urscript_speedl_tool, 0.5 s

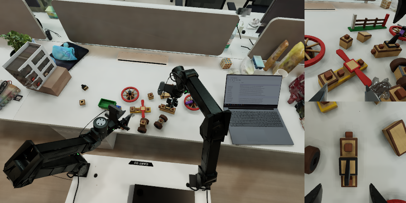R 123 773 480, -24 97 8, 32 0 95, 52. L -118 777 396, 61 27 74, 79 -18 -58, 41. Camera 888, 2 85 52, 100 -2 0

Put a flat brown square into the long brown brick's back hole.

speedl(in_tool([-0.010, -0.001, 0.092, 0.00, -0.11, -0.01]), a=5) # right
rq_move(102) # right
speedl(in_tool([0.000, 0.000, 0.000, 0.00, 0.00, 0.00]), a=5) # left
rq_move(137) # left
